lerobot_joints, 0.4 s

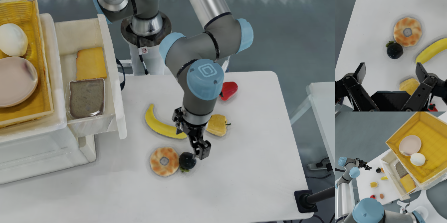R joints 142 -112 -86 -67 84 87, 535 414 218, 14 1 -99, -57 -82 -9, 88. Camera 830 466 999, -42 -17 -89, -42 91 3
{"j1.pos": 141.6, "j2.pos": -111.9, "j3.pos": -85.7, "j4.pos": -67.0, "j5.pos": 83.5, "j6.pos": 86.6, "grip.pos": 100}

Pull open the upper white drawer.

{"j1.pos": 139.0, "j2.pos": -107.5, "j3.pos": -85.1, "j4.pos": -71.9, "j5.pos": 83.7, "j6.pos": 84.0, "grip.pos": 53}
